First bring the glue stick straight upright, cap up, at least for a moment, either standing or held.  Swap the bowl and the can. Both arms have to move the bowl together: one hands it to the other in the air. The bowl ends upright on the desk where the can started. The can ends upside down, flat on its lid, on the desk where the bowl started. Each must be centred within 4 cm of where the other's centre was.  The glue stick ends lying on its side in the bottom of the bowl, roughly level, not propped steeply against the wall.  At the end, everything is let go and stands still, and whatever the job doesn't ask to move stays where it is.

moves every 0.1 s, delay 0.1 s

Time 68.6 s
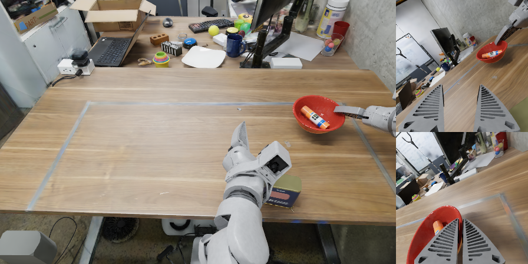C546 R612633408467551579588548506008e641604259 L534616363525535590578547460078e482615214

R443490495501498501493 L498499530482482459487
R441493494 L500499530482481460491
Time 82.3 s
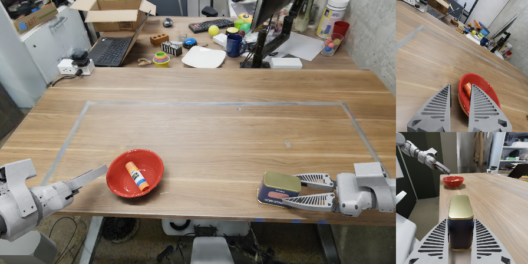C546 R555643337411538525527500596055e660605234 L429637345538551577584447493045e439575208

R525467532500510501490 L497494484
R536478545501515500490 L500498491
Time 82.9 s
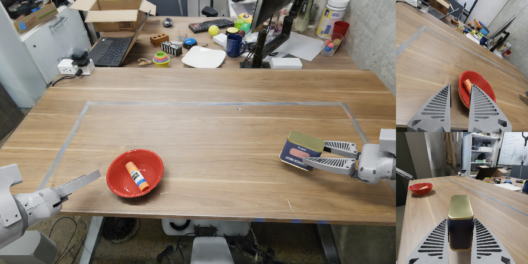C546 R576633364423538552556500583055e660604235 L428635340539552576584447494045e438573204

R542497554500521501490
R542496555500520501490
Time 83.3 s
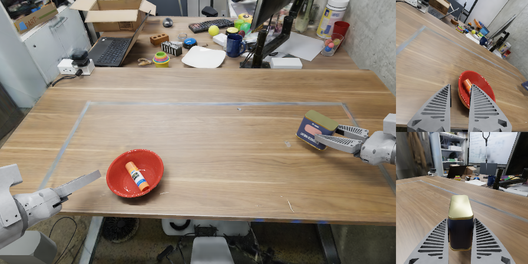C546 R594635386442539571578500563055e655606239 L428635340539552576584446494045e438573204

R534504546501512501490
R522512532502508501490
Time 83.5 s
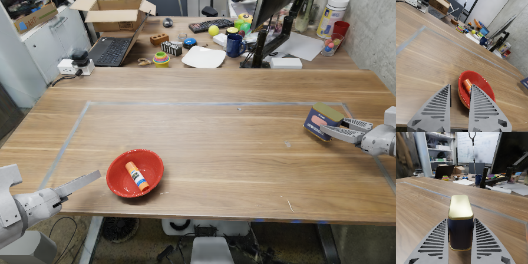C546 R603637395450539577584501555055e652607243 L428635340539552576584446494045e438573204

R510517519502504501490
R503516509
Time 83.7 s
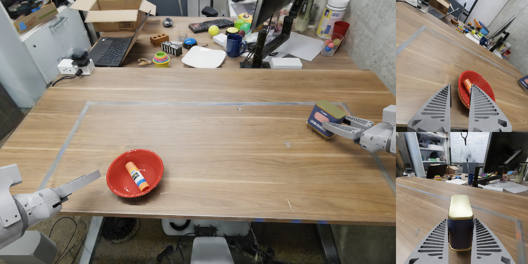C546 R607641401454539580586500550055e650607245 L428635340539552576584446494045e438573204

R500509505e490504502
R498501503501500501540e493503501
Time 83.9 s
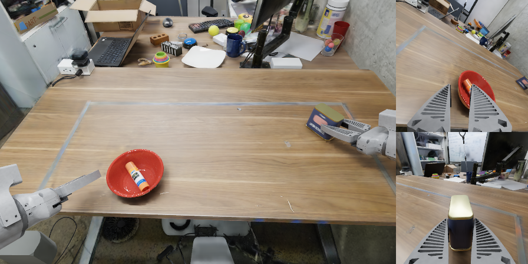C546 R608645402454539580587500550055e648608246 L428635340539552576584446494045e438573204

R499498502500500501540
R506496493500500500539
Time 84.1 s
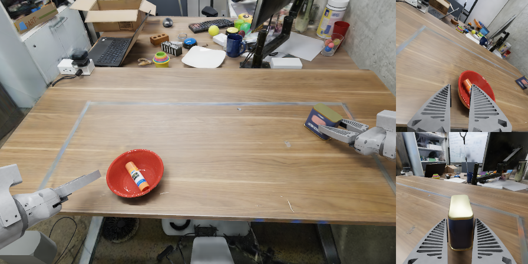C546 R607645402454538580587500550074e647608246 L428635340539552576584446494045e438573204

R511494485501500500514
R518489473501501500505
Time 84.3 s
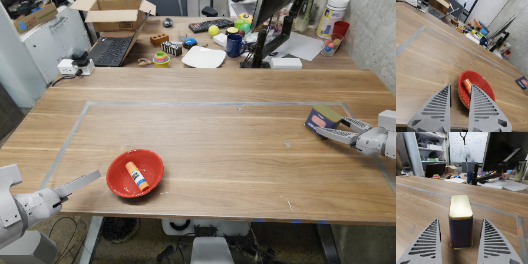C546 R608644401454538580587500550097e648608244 L428635340539552576584446494045e438573204

R521485465
R520483464
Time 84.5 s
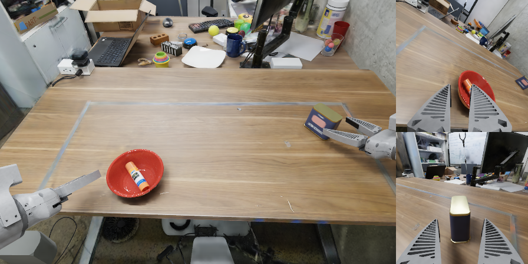C546 R612640395454537581587500549099e651608239 L428635340539552576584446494045e438573204

R517482467
R512484476
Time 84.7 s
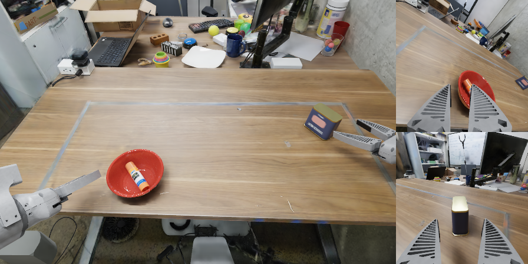C546 R615636389454537581587500549099e656608233 L428635340539552576584446494045e438573204

R508489484
R505494492
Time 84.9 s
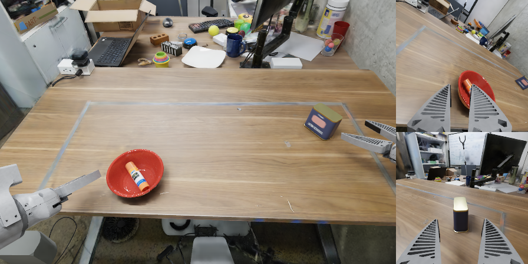C546 R617633384454537581587500549099e658607229 L428635340539552576584446494045e438573204

R502498497
R501498500
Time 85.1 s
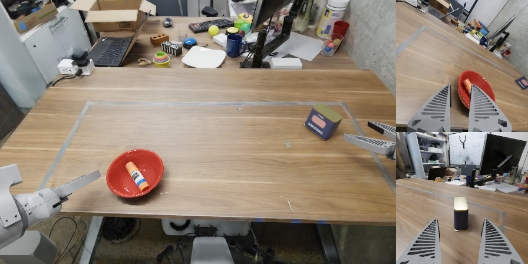C546 R618633383454538581587500549099e659606228 L428635340539552576584446494045e438573204

R502497500
R502497500
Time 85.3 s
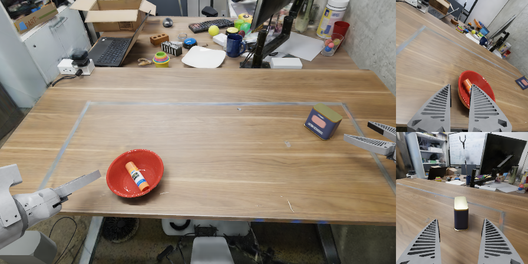C546 R618633383454538580587500549099e659606227 L428635340539552576584446494045e438573204

R501497501
R501498501
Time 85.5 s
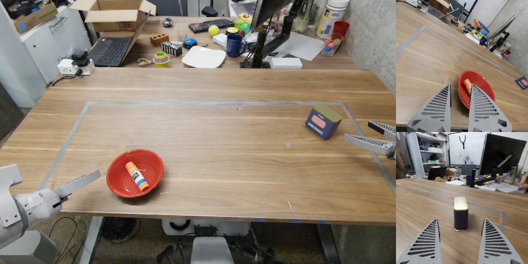C546 R618633383454538581587500549099e659606227 L428635340539552576584446494045e438573204

hold
hold
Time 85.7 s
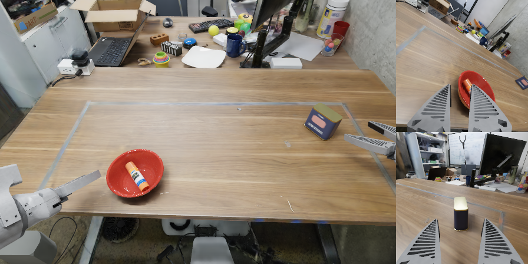C546 R618632383454538581587500549099e659606227 L428635340539552576584446494045e438573204

hold
hold
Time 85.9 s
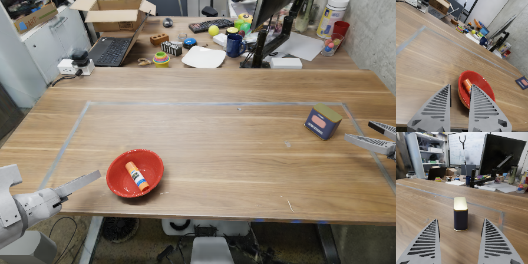C546 R618632383454538581587500549099e659606227 L428635340539552576584446494045e438573204

hold
hold
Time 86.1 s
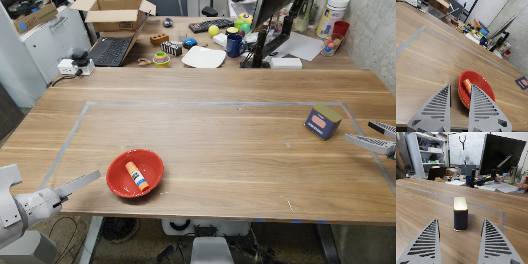C546 R618632383454538581587500549099e659606227 L428635340539552576584446494045e438573204

hold
hold
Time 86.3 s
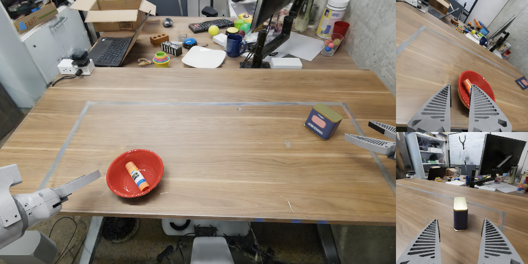C546 R618632383454538581587500549099e659606227 L428635340539552576584446494045e438573204

hold
hold
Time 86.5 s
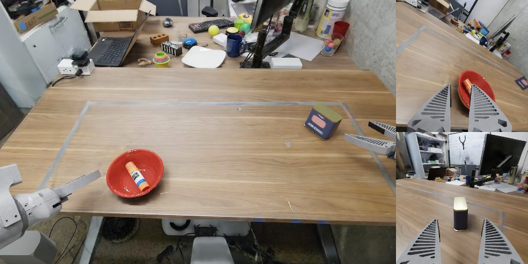C546 R618632383454538581587500549099e659606227 L428635340539552576584446494045e438573204

hold
hold
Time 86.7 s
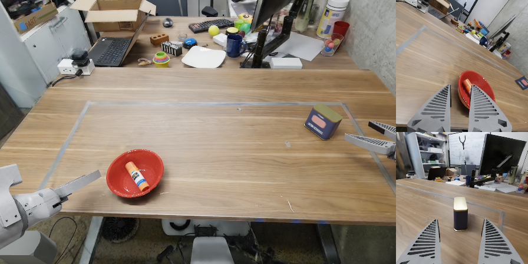C546 R618632383454538581587500549099e659606227 L428635340539552576584446494045e438573204

done
